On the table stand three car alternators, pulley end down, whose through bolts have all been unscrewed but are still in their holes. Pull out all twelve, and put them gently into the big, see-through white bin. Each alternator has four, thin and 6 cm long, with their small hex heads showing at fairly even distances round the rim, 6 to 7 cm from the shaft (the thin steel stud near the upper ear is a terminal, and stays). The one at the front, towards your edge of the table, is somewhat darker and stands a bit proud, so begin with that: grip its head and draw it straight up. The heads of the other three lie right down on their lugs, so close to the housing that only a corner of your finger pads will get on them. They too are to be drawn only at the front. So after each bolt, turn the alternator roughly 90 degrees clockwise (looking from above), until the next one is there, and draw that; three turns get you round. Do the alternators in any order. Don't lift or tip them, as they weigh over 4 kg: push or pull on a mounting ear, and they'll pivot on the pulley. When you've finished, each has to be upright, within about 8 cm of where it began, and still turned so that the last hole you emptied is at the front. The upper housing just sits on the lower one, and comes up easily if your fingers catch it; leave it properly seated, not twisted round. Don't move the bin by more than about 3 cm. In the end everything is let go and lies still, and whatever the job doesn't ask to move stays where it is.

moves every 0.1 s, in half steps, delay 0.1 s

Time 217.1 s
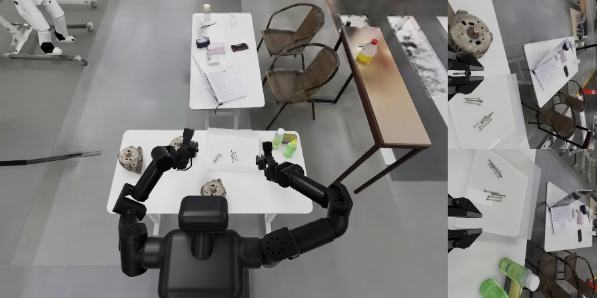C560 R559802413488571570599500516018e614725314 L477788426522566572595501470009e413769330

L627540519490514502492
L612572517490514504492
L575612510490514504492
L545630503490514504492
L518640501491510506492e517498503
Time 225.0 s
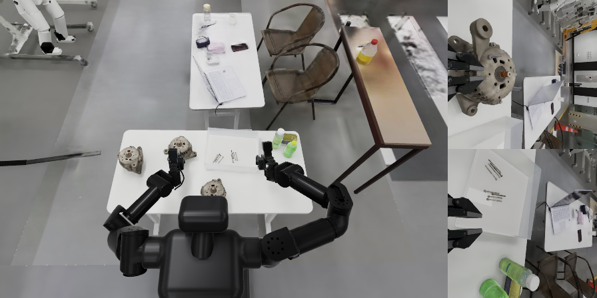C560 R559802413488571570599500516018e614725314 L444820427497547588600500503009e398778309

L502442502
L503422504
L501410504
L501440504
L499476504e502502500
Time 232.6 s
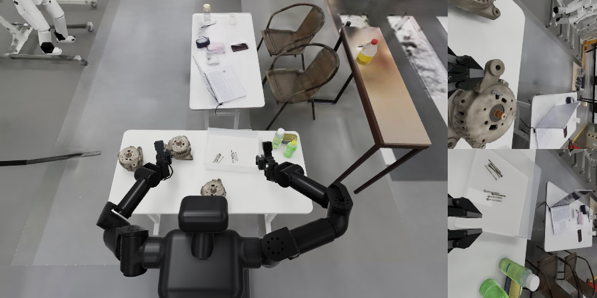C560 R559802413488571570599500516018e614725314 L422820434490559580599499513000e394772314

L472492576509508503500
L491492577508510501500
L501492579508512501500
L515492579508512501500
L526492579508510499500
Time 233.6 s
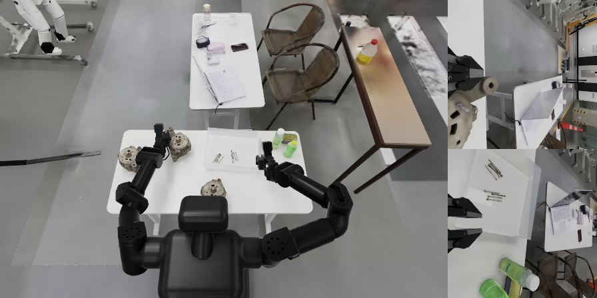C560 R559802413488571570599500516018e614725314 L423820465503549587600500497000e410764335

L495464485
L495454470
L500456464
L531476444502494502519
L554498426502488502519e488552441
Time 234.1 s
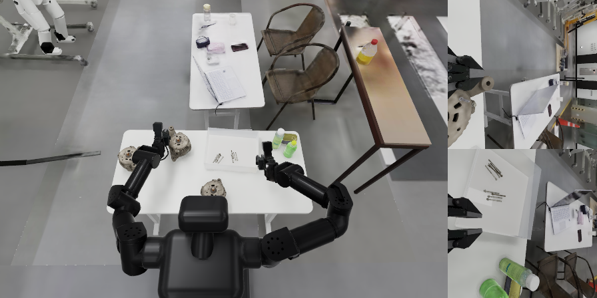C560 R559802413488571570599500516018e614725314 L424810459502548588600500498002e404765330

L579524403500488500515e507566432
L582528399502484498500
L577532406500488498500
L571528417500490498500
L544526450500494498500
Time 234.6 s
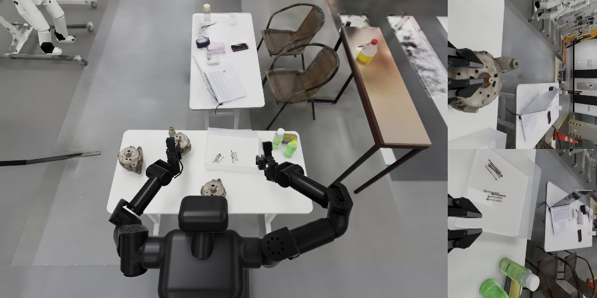C560 R559802413488571570599500516018e614725314 L440813437490547588599501511018e404777316

L532532476
L509518494
L508508497
L504502499
L504502499
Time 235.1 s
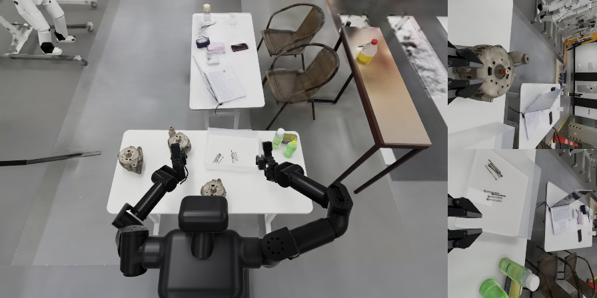C560 R559802413488571570599500516018e614725314 L445817433489547587599500513018e406781313

L504502499
L504502499
L504502499
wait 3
L487500506502508500500
L473500511502520500500
L469514507500512502500
L480526503
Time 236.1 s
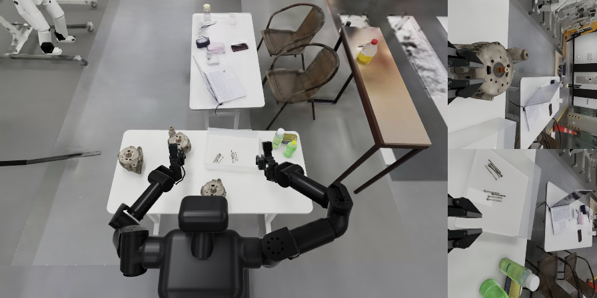C560 R559802413488571570599500516018e614725314 L442819434497546588600499504018e403779312

L498524500
L500514498
hold
hold
L500502500500500500482
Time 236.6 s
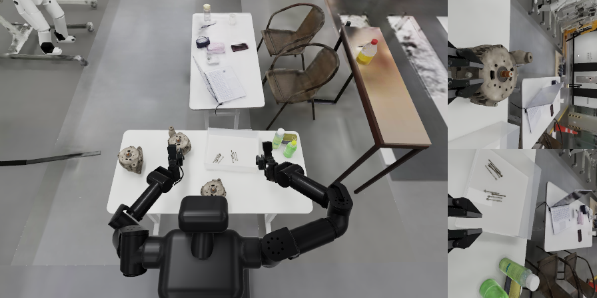C560 R559802413488571570599500516018e614725314 L442822434497546588600499504018e403779312

L500502500500500500482
L500502500498500500490
L500502500498500500492
L500502500500500500492
L500502498500500500492
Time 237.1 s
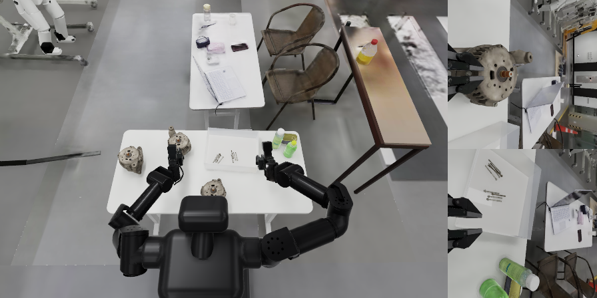C560 R559802413488571570599500516018e614725314 L442822434497547588600499504009e403779312

L502494498
L502484500
L500460500
L500436502
L499416504
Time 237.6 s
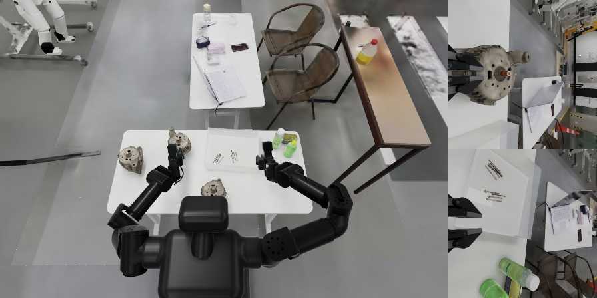C560 R559802413488571570599500516018e614725314 L442818433497548588600500504009e402779312

L499406506
L497436507
L495470505
L494496501
L494496501
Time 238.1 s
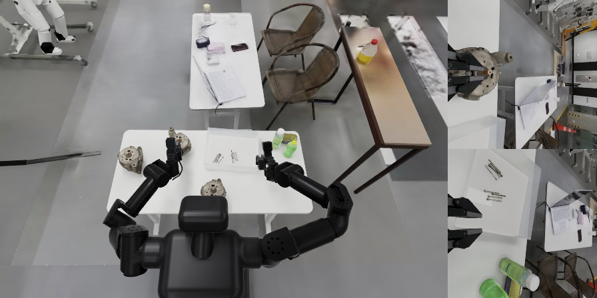C560 R559802413488571570599500516018e614725314 L442804434497547588600499504009e399776314

L496498501
L496498501
L496496501
L496498501
L496498501
L496496501
L496496501
L496498501
L496498501
L496498501
L496496501
L496496501
L496498501
L496498501
L496498501
L496498501
L496498501
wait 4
L533494501496506501492
L565490499490514504492
L612478501486524502492
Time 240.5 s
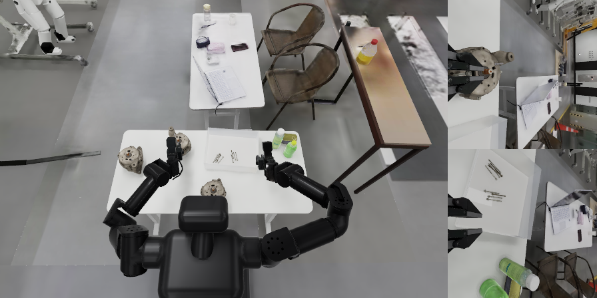C560 R559802413488571570599500516018e614725314 L445804434499549587600501501009e400775316

L636472503484528503492
L649482505482530503492
L649500503481532505492
L636540501480534503492
L622570502480536503492
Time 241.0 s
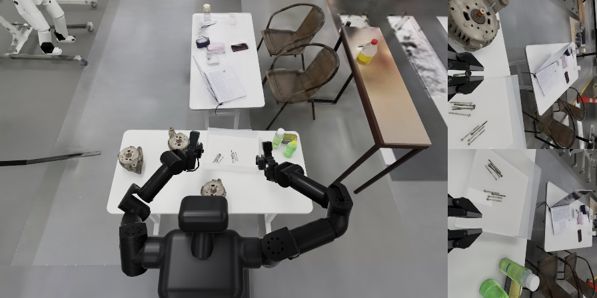C560 R559802413488571570599500516018e614725314 L482805434521564574596501472009e417770331

L591600501479532508492
L575604501483528507492
L550594506489516504492
L530580511494506503492
L516558509
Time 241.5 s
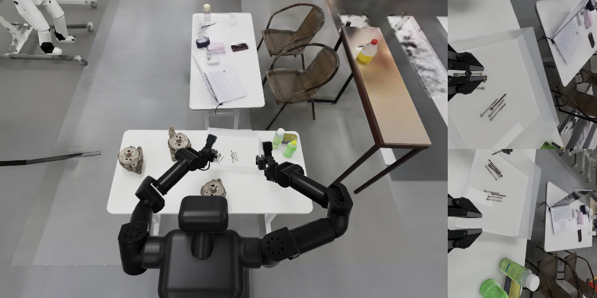C560 R559802413488571570599500516018e614725314 L498828435531574560589499454009e431765339

L509540503
L506518501
L506506499
L506500499
L504500499
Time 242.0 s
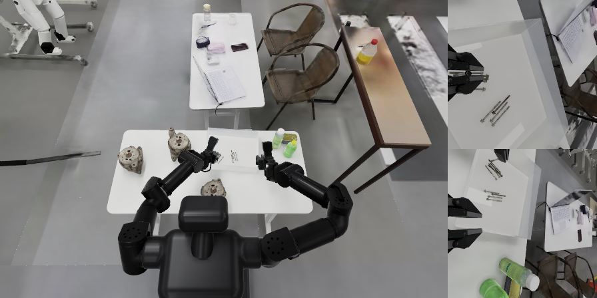C560 R559802413488571570599500516018e614725314 L499835436531574559589500454009e437765339

L504500499
L504500499
L504500499
L504498499
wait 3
L502500500500500500514
L502500500500500500511
L500496500500500500508
L498492500
L493464495
L486440490
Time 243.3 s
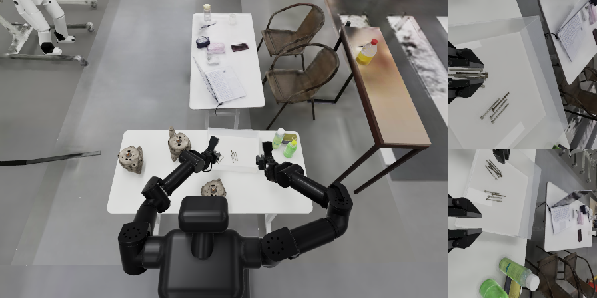C560 R559802413488571570599500516018e614725314 L500832434531575559589500454018e433765338

L459432487504494497500e424502495
L430438483508488497500e410510481
L387478479512480500526
L371508471512474498525
L362544463510472496518
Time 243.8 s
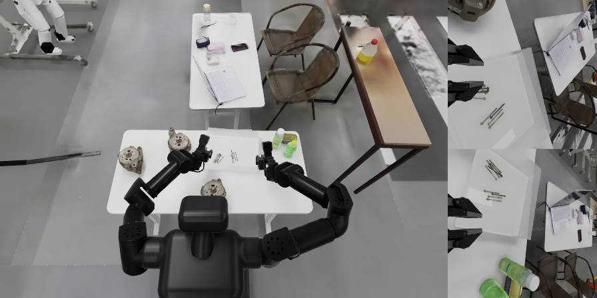C560 R559802413488571570599500516018e614725314 L484819431526569567593501463032e417768333

L366552464510474496505
L366562462508474499500
L366560466510474498500
L372558465508476499500
L381556465506478499500
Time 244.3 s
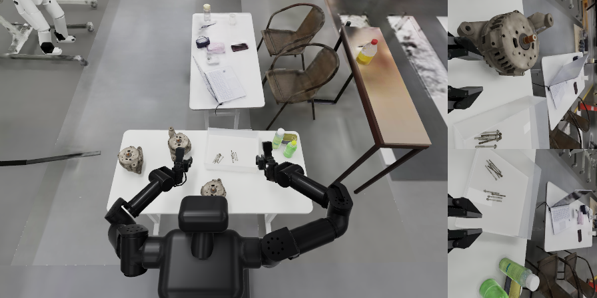C560 R559802413488571570599500516018e614725314 L452831424511561578599501486043e399775315

L412540474506484499500e479514447
L436532480504488499500e489512459
L468516489502494498500
L485508494
L494500499
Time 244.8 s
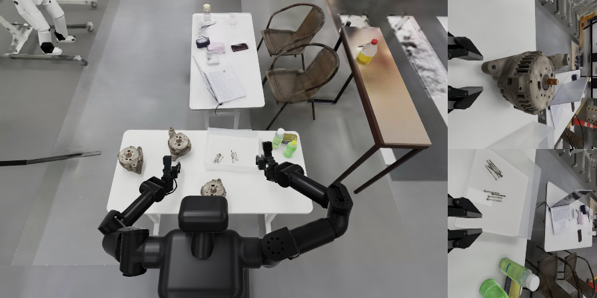C560 R559802413488571570599500516018e614725314 L436838419504558582600500496043e394777305

L496500501
L496500501
L496500501
L496500501
L496500501
L496500501
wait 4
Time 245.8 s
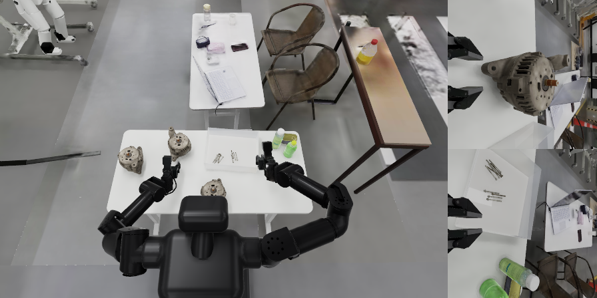C560 R559802413488571570599500516018e614725314 L435838419503558582600500496043e394777305

hold
hold
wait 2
L498506498500486500500
L497510496500472500500
L507522507500478498500
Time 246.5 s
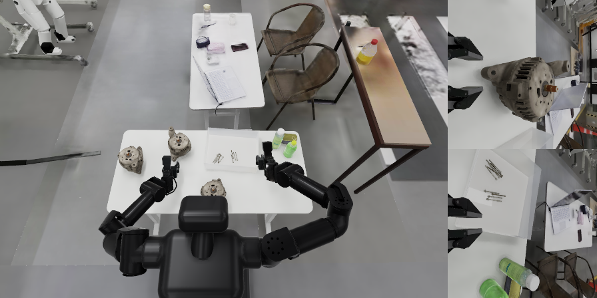C560 R559802413488571570599500516018e614725314 L434838419497557582600501504043e395778305

L506528521500488498500
L493526532
L494522536
L482512525
L474502517500498500500
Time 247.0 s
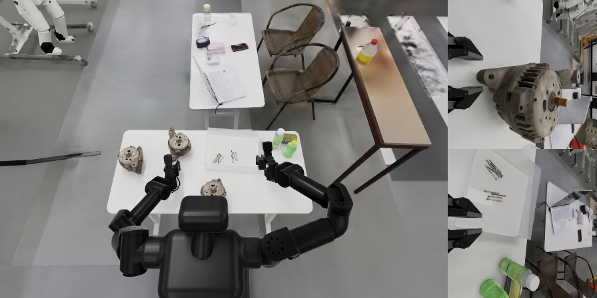C560 R559802413488571570599500516018e614725314 L431845425490558581599500512043e403781309

L457498521500494500500
L436496531500490500500
L428492543500488502500
L436492551498488502500
L450492561498488500500
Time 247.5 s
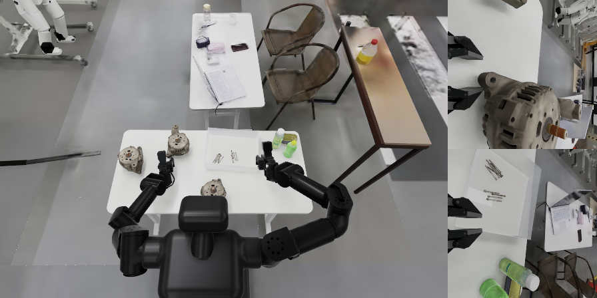C560 R559802413488571570599500516018e614725314 L420846431486559580599500517045e404779313

L463490567500490498500
L475488567500492498500
L483486568502492500500
L493486556502492500500
L501488542
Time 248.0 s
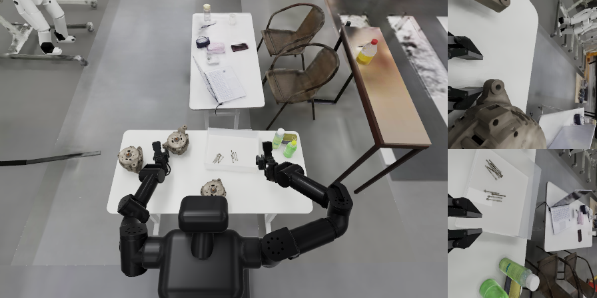C560 R559802413488571570599500516018e614725314 L411846445480560577597500525045e411774325

L512476500
L516466463
L522462413504502499500
L526462380504500501500
L552456386507502503474
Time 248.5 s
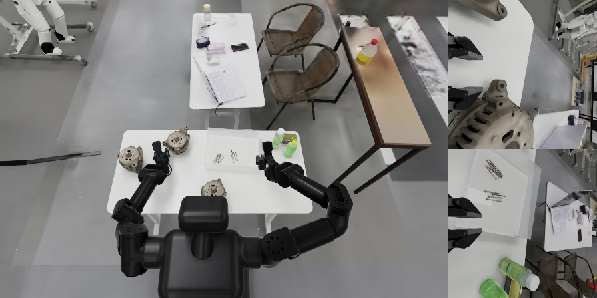C560 R559802413488571570599500516018e614725314 L414836434478557579596500528044e406777318

L568452407509504503474e475528415
L591440472512504500482e522524474
L602434525512500500495
L605430557510502500500
L594436563508502501500
